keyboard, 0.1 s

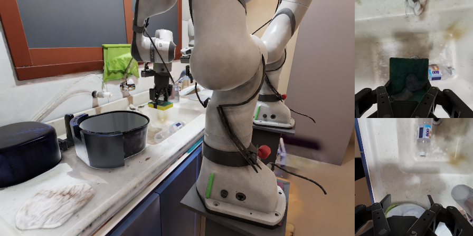R 122 222 1172, 7 99 12, -86 1 51, 81. L -88 297 975, -8 99 7, 63 -1 78, 70. Camera 384, 0 35 94, 100 1 0

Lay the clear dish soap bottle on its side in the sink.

L> a2 f12 w3 x41
